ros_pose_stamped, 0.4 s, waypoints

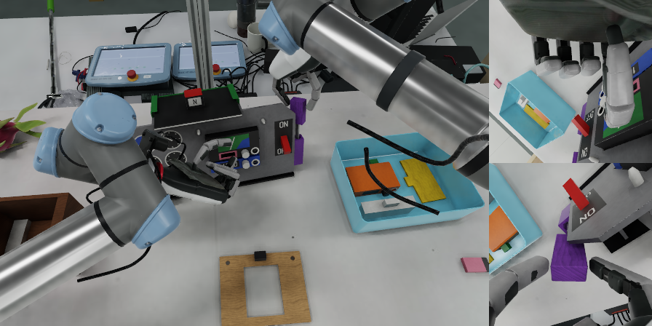R 757 -214 202, -19 -17 -97, 50 83 -25, 44, tips -6 73 238, -4 140 228, -24 81 150, -42 83 144, -64 89 139. L 647 -39 156, 75 -65 -14, -39 -26 -88, 32, tips 5 87 231, 2 142 223, 19 91 151, 38 92 152, 53 88 141. Camera 216 -44 794, 53 -4 -85, -6 -100 1
right_pose: {position: {x: 0.7572, y: -0.2138, z: 0.2025}, orientation: {x: -0.268, y: -0.954, z: 0.111, w: 0.070}}
right_gripper: {position: 0.0442}
right_thumb: {thumb_x: -0.0057, thumb_y: 0.0734, thumb_z: 0.2381}
right_index: {index_x: -0.0038, index_y: 0.1397, index_z: 0.2276}
right_middle: {middle_x: -0.0236, middle_y: 0.0808, middle_z: 0.1496}
right_ring: {ring_x: -0.0423, ring_y: 0.0833, ring_z: 0.1442}
right_little: {little_x: -0.0643, little_y: 0.0885, little_z: 0.1391}
left_pose: {position: {x: 0.6469, y: -0.0388, z: 0.1565}, orientation: {x: -0.464, y: 0.594, z: -0.646, w: 0.123}}
left_gripper: {position: 0.0321}
left_thumb: {thumb_x: 0.0053, thumb_y: 0.0870, thumb_z: 0.2314}
left_index: {index_x: 0.0017, index_y: 0.1415, index_z: 0.2233}
left_middle: {middle_x: 0.0185, middle_y: 0.0912, middle_z: 0.1514}
left_ring: {ring_x: 0.0376, ring_y: 0.0919, ring_z: 0.1518}
left_little: {little_x: 0.0527, little_y: 0.0883, little_z: 0.1405}

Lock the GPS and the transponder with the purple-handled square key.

right_pose: {position: {x: 0.7570, y: -0.2138, z: 0.1996}, orientation: {x: -0.267, y: -0.955, z: 0.110, w: 0.070}}
right_gripper: {position: 0.0543}
right_thumb: {thumb_x: -0.0058, thumb_y: 0.0740, thumb_z: 0.2380}
right_index: {index_x: -0.0038, index_y: 0.1393, index_z: 0.2275}
left_pose: {position: {x: 0.6470, y: -0.0387, z: 0.1564}, orientation: {x: -0.463, y: 0.594, z: -0.646, w: 0.123}}
left_gripper: {position: 0.0396}
left_thumb: {thumb_x: 0.0054, thumb_y: 0.0879, thumb_z: 0.2312}
left_index: {index_x: 0.0017, index_y: 0.1412, index_z: 0.2232}
left_middle: {middle_x: 0.0185, middle_y: 0.0912, middle_z: 0.1513}
